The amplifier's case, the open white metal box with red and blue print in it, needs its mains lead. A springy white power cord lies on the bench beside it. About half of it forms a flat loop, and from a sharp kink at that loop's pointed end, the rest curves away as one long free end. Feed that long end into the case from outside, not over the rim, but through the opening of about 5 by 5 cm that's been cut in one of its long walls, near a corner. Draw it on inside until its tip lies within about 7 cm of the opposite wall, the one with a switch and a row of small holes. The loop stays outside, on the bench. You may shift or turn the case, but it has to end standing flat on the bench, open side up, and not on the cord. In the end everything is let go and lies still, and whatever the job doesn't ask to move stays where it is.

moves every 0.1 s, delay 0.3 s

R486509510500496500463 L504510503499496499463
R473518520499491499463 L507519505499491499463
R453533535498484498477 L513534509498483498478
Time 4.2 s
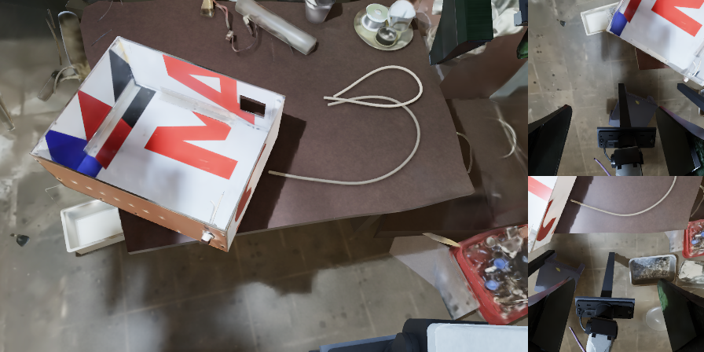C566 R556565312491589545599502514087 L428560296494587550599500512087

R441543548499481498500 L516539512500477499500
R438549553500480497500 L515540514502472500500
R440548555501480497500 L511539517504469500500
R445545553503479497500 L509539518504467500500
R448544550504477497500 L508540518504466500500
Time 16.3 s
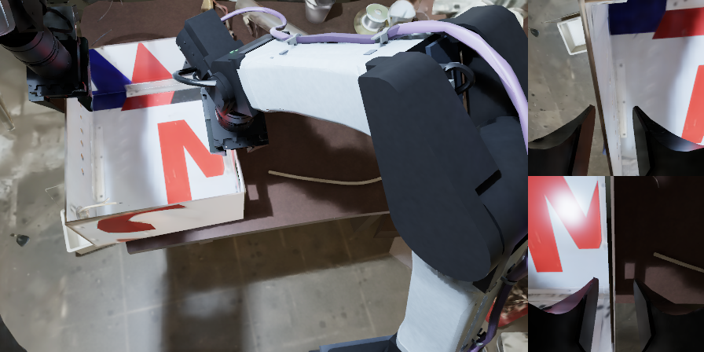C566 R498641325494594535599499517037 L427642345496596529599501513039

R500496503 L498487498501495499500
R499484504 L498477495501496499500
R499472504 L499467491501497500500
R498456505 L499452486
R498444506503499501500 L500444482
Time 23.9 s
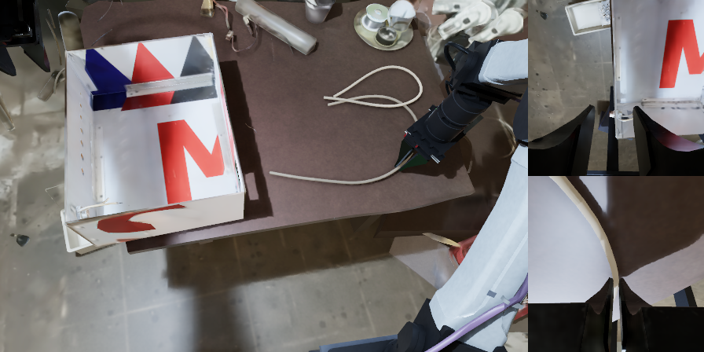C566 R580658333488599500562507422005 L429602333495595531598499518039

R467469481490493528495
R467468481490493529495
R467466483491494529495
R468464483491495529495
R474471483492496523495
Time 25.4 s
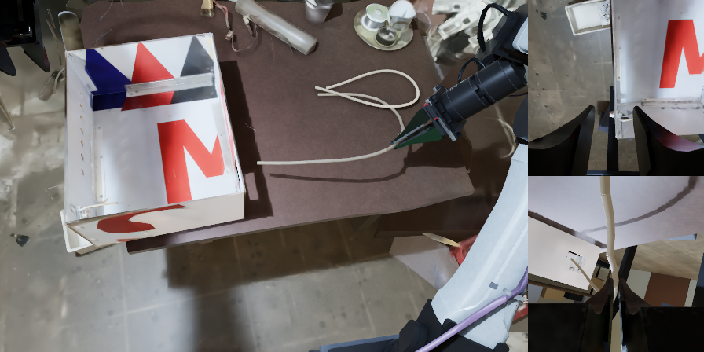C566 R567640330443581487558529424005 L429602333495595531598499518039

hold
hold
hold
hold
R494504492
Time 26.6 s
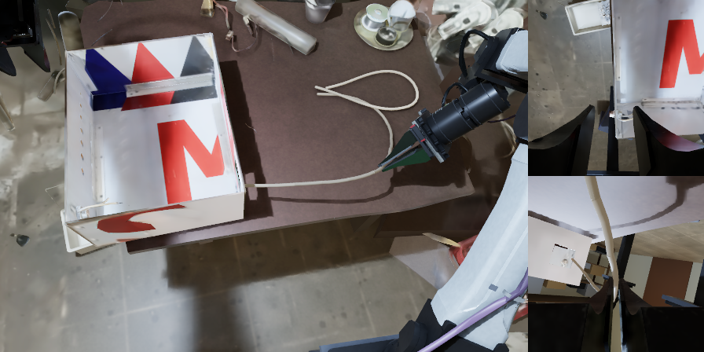C566 R558644321442579480559525423005 L429602333495595531598499518039

R442514517507504498495
R440512518507505498495
R439508519508505499495
R438503519508506499495
R438498516509506500495
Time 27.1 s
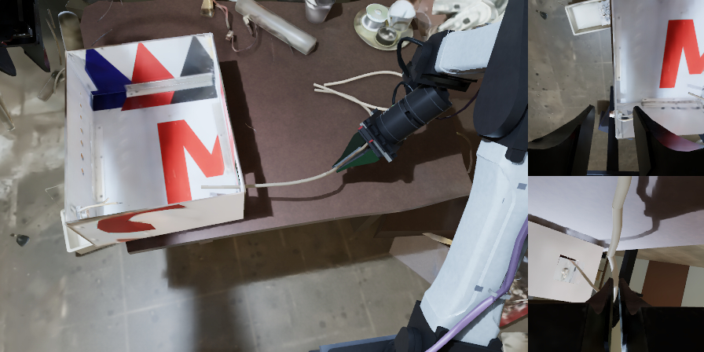C566 R536651322444580478562523425005 L429602333495595531598499518039

R438493512508506500495
R443488508508506501495
R448484505508506501495
R461486500508506502495
R470489497508506502495
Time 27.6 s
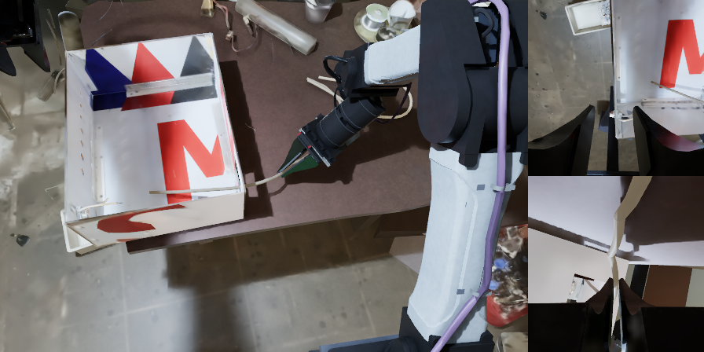C566 R514654321446581478563521425005 L429602333495595531598499518039

R480491500508506503495
R485491504508505503495
R489490509508503503521
R491489511509502503521
R491488511509502503517
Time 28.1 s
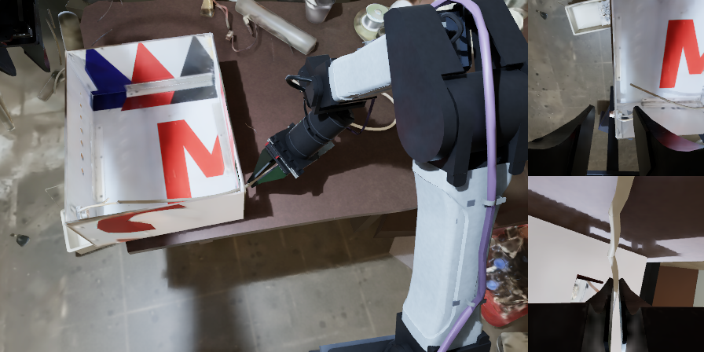C566 R505654315446582480560520423006 L429602333495595531598499518039

R492488511508502503500
R493488510508501503500
R493488510508501503500
R494490509507501502500
R500487508505501501500
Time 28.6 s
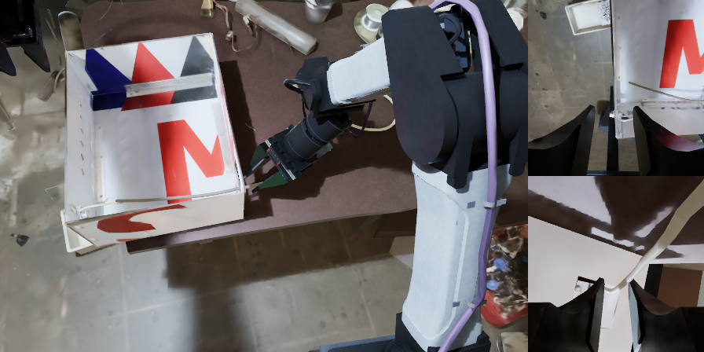C566 R504654316446582481559522422025 L429602333495595531598499518039

R506486506
R517476505
R526466504
R534457505
R536452507
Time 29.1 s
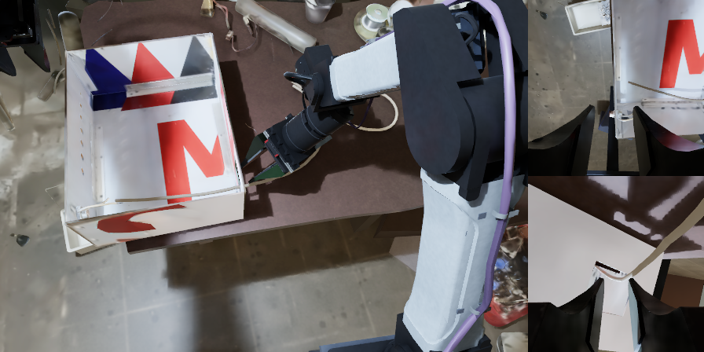C566 R503648318444582487558529424025 L429602333495595531598499518039

R530459503499497500500
R524468497497496500500
R515482492496496499500
R509490492496497499500
R506494494497497499500
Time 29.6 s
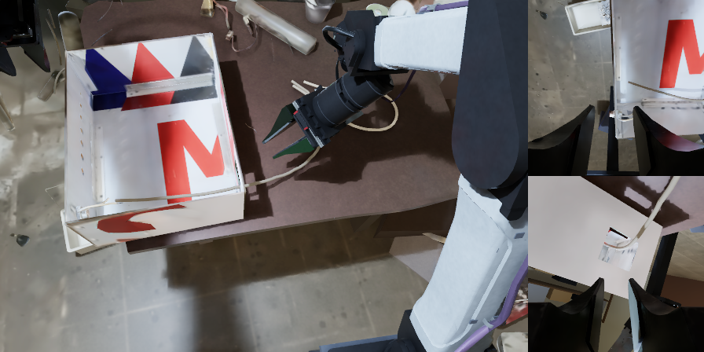C566 R514633323443582490556530423025 L429602333495595531598499518039

R505494497
R505495499
R505495500
R505496501
R504499500
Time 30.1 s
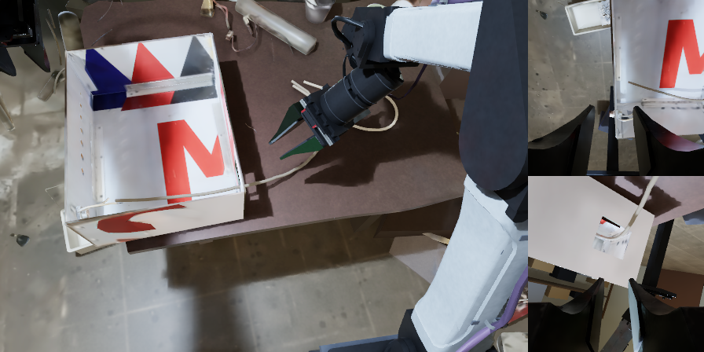C566 R515632321443581487558528423025 L429602333495595531598499518039

R503500499
R502502499
R501502500
R501502501
R501502501
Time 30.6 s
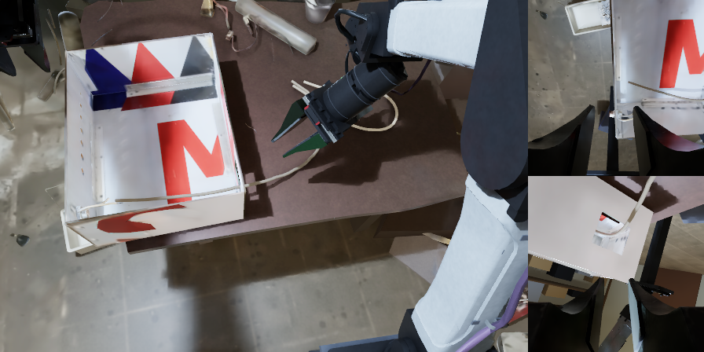C566 R515630321443581486559528424025 L429602333495595531598499518039

R501502501
R501502501
R501502501
hold
hold
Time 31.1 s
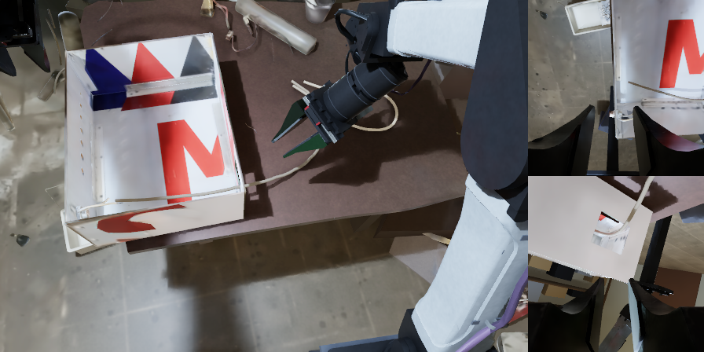C566 R516630321443581486559528424025 L429602333495595531598499518039

hold
hold
hold
hold
hold
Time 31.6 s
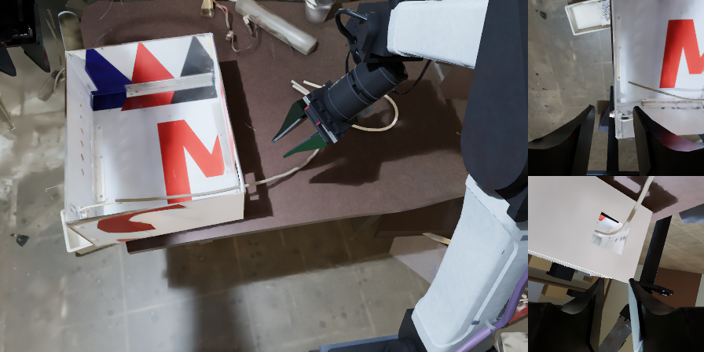C566 R516630321444581486559528424025 L429602333495595531598499518039

hold
hold
hold
hold
hold
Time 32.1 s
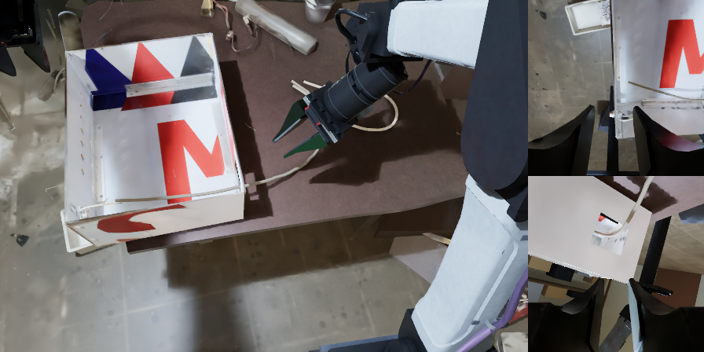C566 R516630321444582486559527424025 L429602333495595531598499518039

done
